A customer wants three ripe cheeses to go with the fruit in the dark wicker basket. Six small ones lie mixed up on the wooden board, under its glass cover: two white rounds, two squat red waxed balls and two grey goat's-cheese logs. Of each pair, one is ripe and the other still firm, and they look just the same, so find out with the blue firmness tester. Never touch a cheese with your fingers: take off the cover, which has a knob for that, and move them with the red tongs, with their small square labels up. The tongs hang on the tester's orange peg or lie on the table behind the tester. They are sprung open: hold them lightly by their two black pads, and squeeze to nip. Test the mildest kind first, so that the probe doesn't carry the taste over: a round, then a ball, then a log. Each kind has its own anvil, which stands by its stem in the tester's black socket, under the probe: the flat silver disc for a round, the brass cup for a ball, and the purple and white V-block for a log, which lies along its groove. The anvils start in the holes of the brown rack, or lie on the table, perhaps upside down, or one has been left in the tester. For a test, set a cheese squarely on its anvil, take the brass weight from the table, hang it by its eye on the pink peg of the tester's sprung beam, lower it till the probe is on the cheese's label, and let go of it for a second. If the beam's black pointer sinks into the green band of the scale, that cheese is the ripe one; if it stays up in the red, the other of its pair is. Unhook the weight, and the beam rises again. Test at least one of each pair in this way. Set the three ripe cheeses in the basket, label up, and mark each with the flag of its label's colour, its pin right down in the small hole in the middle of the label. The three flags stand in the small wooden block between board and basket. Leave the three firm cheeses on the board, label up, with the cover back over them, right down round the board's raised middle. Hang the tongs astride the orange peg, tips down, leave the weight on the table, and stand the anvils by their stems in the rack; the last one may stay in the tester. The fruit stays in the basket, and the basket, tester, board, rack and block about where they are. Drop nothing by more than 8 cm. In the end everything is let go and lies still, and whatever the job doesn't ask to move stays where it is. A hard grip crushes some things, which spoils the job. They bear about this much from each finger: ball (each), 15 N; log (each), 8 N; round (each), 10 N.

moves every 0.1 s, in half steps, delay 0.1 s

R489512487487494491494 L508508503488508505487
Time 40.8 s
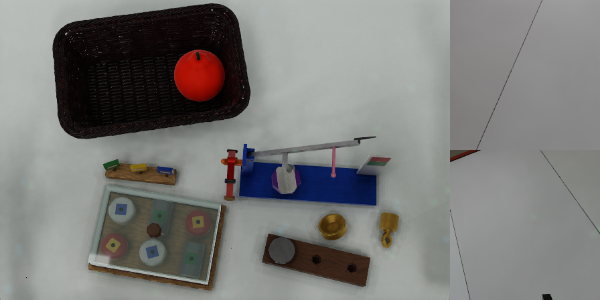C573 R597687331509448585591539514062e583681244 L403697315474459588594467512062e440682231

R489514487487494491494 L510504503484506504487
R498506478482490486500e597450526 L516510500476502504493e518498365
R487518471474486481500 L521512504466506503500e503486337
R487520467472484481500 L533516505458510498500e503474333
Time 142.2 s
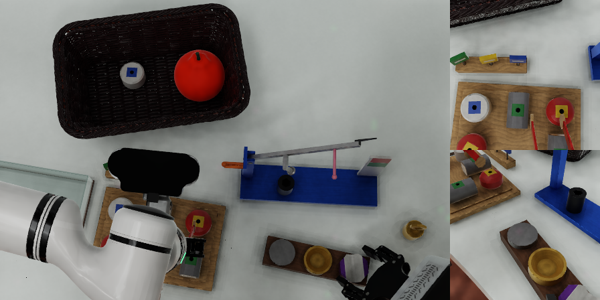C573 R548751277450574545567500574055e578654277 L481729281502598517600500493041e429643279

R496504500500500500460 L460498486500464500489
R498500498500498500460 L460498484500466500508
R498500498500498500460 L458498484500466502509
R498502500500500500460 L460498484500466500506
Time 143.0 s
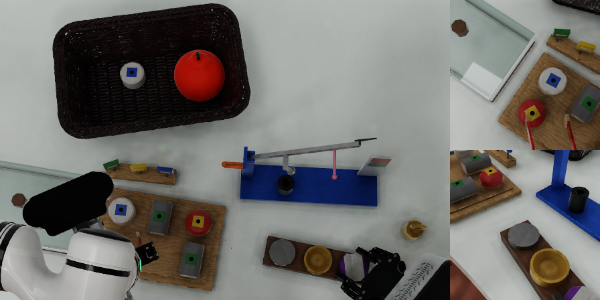C573 R547751277450574545567500574042e577654277 L465728275493598516590500544046e421647273

R493458513 L492498499
R481458532502506500490
R470466545502510500490
R467470550502510500490
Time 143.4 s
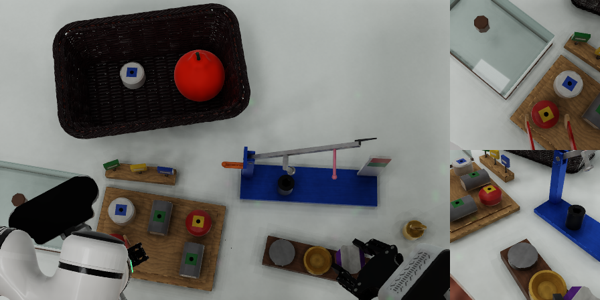C573 R544745281452574546569500572042e574648281 L463728274491598515587500549046e419648271

R467472552500510500490
R465476554500510500490
R465480556502510498490
R465488554502510498490
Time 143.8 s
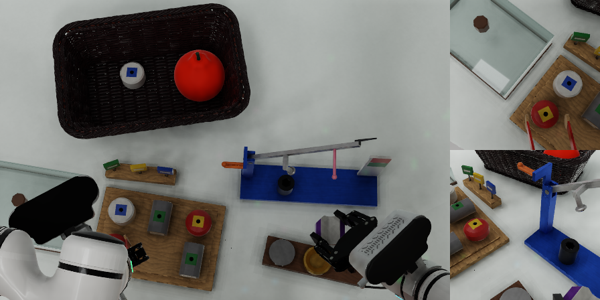C573 R536740291455574549574501567042e567639284 L463728274491598515587500549046e419648271

R463494554502510500490
R465502550502508500490
R470506539500506500490
R477508529500506500490
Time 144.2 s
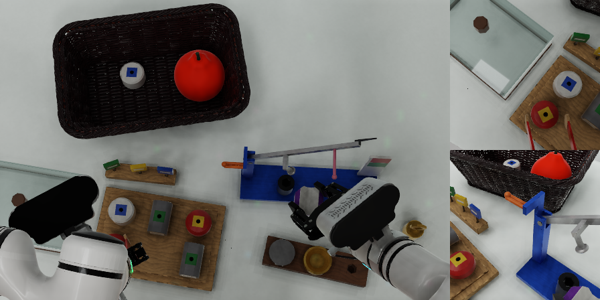C573 R529739301459574553579500561042e560633285 L463728274491598515587500549046e419648271

R488504517
R489504511
R487504515500502500490
R487504515
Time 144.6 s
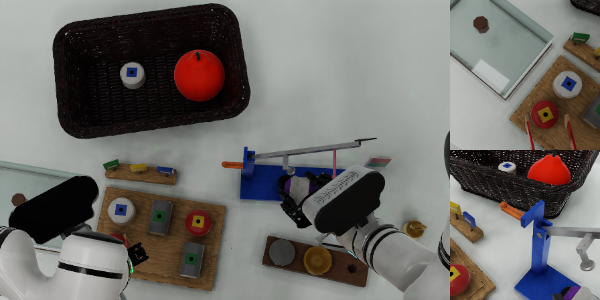C573 R526740305460574554580500560042e558632285 L463728274491598515587500549046e419648271

R491504511498504500490
R491504511
R491502511
R493502509
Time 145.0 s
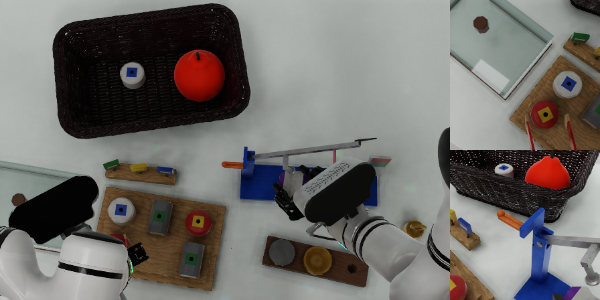C573 R524741308461575554581500558042e556631285 L463728274491598515587500549046e419648271

R491502509500502500490
R493502507
R496500502e510504501
Re512504501
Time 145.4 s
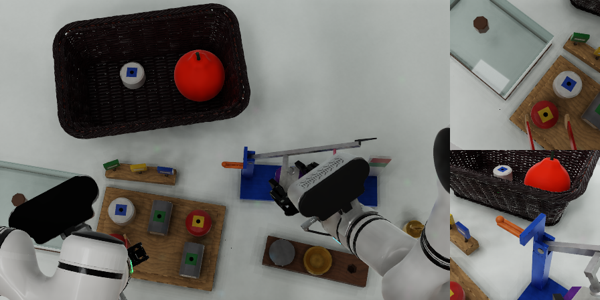C573 R523742309462575554582500558042e556631285 L463728274491598515587500549046e419648271

R502500504
hold
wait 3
R502502500 L498526504
R502506500 L495552509
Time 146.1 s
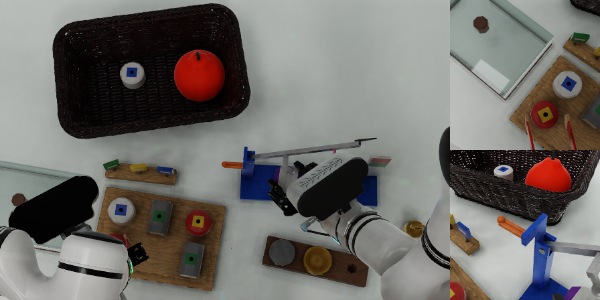C573 R523742309462575554582500557042e557631285 L463729274491598516587500549046e419648271

R502512500 L496548504
R500518498 L498532502
R497520494 L500518500498500498487
R503526488 L500508496498500498487
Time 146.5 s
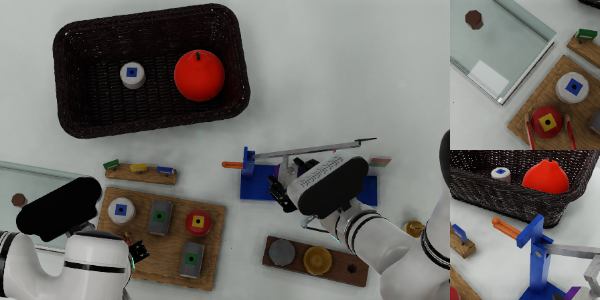C573 R522743311461573556582500557042e557633285 L462737276491598516587500549045e418651269

R506526481496500498515 L498502496500500500490
R510526477494500497514 L498502496500500500491
R510522477492500497512 L500502498498500500491
hold
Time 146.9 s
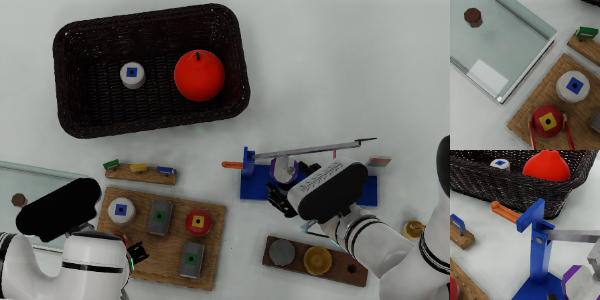C573 R523746310462574555582500557053e558635284 L462737276492598515587500549043e417651268

hold
hold
hold
R509480485
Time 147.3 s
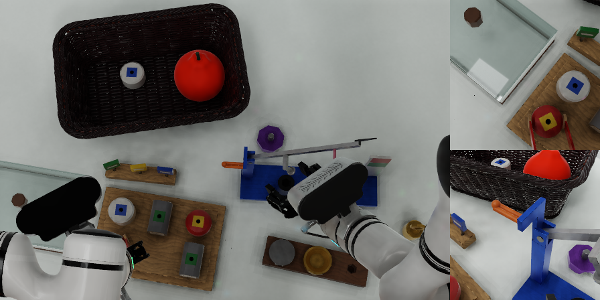C573 R523746309462574555582500557055e558635284 L462737276492598515587500549043e417651268

R521460470
R532466475500502498493 L500470498
R538482482500506498493 L500440498
R535490486498506498495e531498505 L499436508
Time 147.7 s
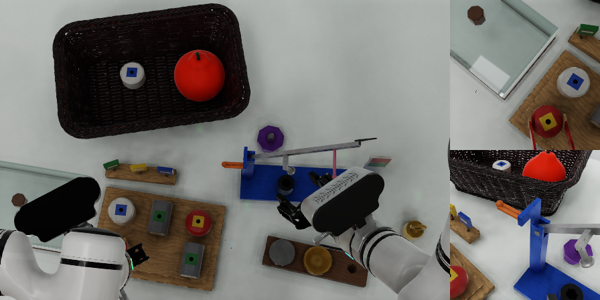C573 R528741304463575555583501556051e560633285 L462733275492599514587500549043e417649269

R544496481496508496500e539498504 L497466506
R558498480494512497500 L499490506
R564500475494512497500 L498498504
R562498478494512497500 L498498504
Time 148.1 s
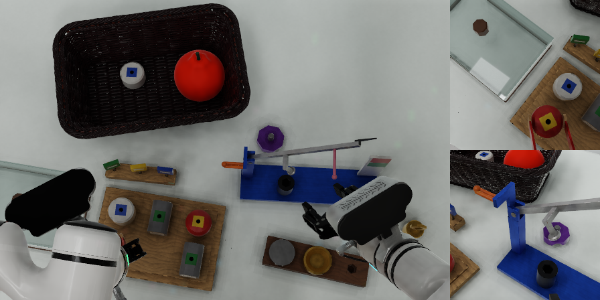C573 R537740300468578554586500551048e566632286 L462727275492599514587500549043e417646271

R562500476494512497500 L498498504
R562500478494512497500 L498498504
R560500476494512497500 L500498504
R560500478494510497500
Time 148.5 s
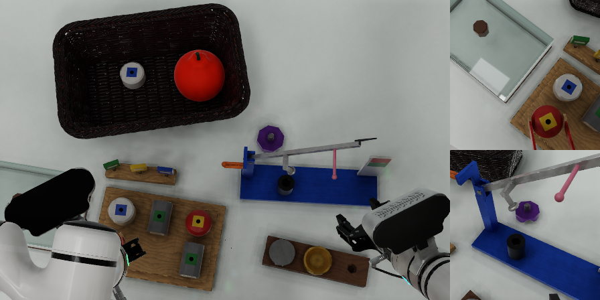C573 R550740294474581553590501544048e573633285 L462727275492599514587500549043e417646271

R562500476494512497500
R562500476494512497500
R537500486496506498500
R531500491498506498500
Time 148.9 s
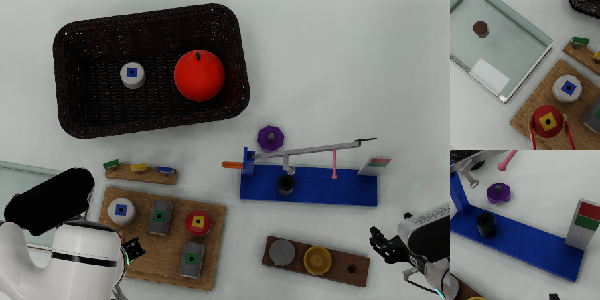C573 R562740290479584551593500537048e580633285 L462727275492599515587500549043e417646271

R537502484496508498500
R541502484496508498500
R521502492
R517504492498504498500
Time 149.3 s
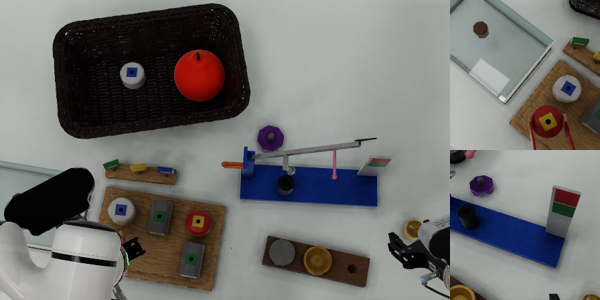C573 R568740287482585550594500533048e584633284 L462727275492599515587500549043e417646271

R519506492
R521506492498504498500
R516506494
R514504495498502500500
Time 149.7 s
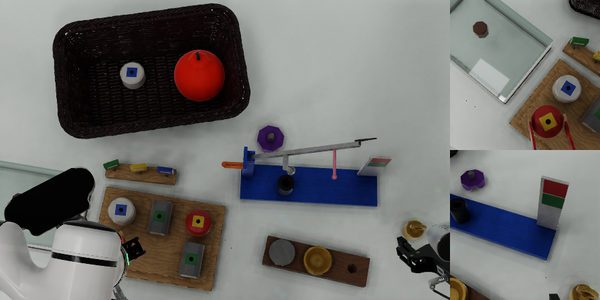C573 R571741286484586549595500531048e586633283 L462727275492599515587500549043e417646271

R514504495498504500500
R514504497
R514506495498502498500
R512504497
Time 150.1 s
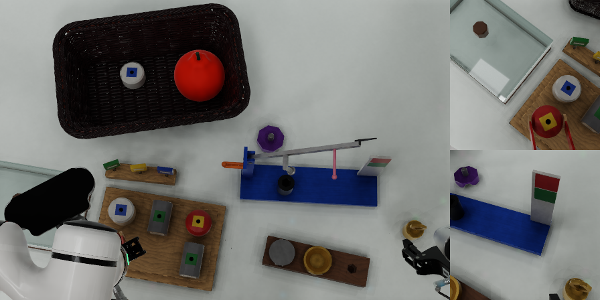C573 R573742285485586548596501529048e587634283 L462727275492599515587500549043e417646271

R506502499
hold
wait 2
L496488524500504500490
L495474549500508500490
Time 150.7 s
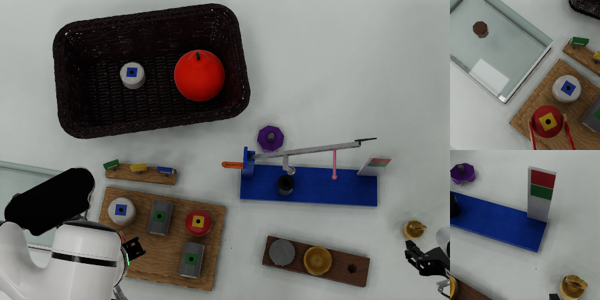C573 R574743285485587548596500529048e588634283 L462727276492599515588500548043e417645271

L492468561502508500490
L492468557502508500490
L490468557500508500490
L492468557500508500490
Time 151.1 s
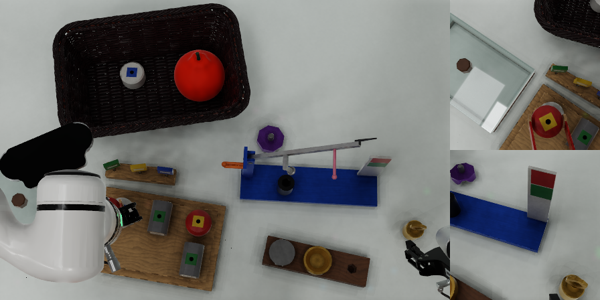C573 R574743285485587548596500529048e588634283 L461720288493599516591500541043e415637273

L492468557500508500490
L494470557500510500490
L494474561500508500490
L494478563500508500490
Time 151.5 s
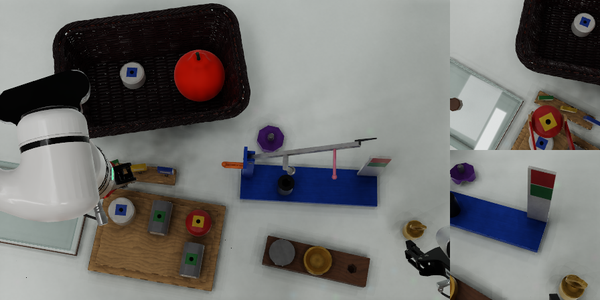C573 R574743285485587548596500529048e588634283 L460714300494599516594500534043e414631274

L492482563500508500490
L492486563502508500490
L495492565502510498490
L495498565500510498490
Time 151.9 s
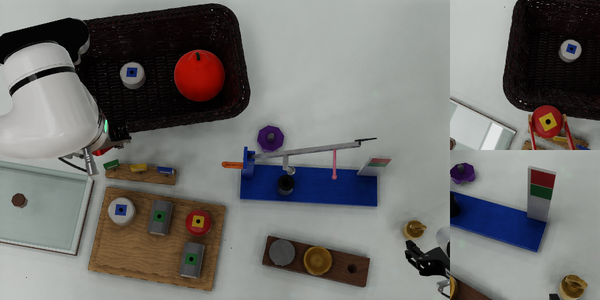C573 R574743285485587548596500529048e588634283 L458711313495598517597501526043e415627276

L495500565500508500490
L498500562500508498490
L498506561500508498490
L496512561500508500490
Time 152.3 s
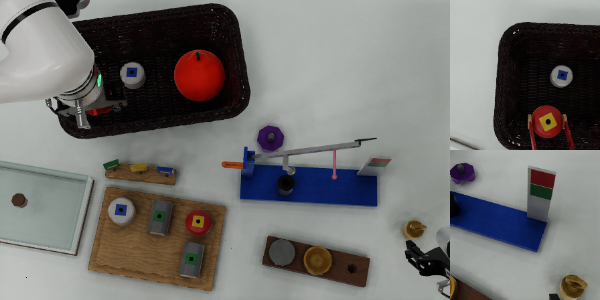C573 R574743285485587548596500529048e588634283 L456711327496598517598500519043e419627278

L500536538
L504558516e516542500
L500568502e510550495
L498568498
